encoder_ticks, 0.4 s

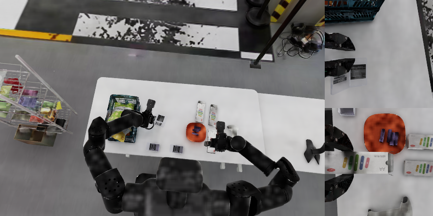R joints -37 -63 64 -109 -123 36 -60, 335 -265 111, 13 0 -99, -7 -100 -1, 53. L joints -68 37 -99 -80 106 26 34, 519 158 73, 41 -11 -90, -23 -97 1, 19. Camera 36 59 1457, 37 2 -93, 8 -100 1
1623,1326,2776,811,643,2453,1363,53,1272,2474,921,1143,3253,2342,2440,19

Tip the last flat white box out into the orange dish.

1679,1365,2818,934,828,2420,1531,43,1272,2474,921,1143,3253,2342,2440,20
